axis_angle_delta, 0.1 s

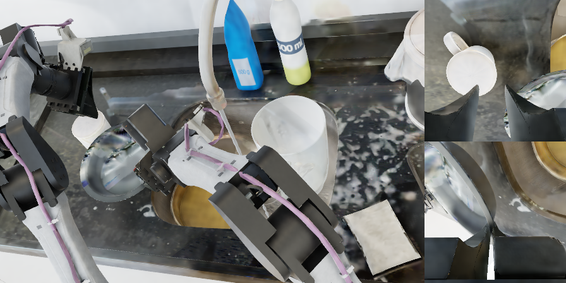R 311 280 90, 36 57 -74, -36 -64 -68, 2. L 455 455 134, 47 -9 -88, -18 -98 1, 34. Camera -124 -194 847, 53 36 -77, 21 -93 -29

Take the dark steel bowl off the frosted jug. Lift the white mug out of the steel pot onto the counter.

right position: -1.3 3.1 -2.3; rotation: -0.08 0.25 0.97 7.6; gripper: 0.0
left position: 0.0 0.0 0.0; rotation: 0.49 -0.84 -0.24 0.1; gripper: 3.4
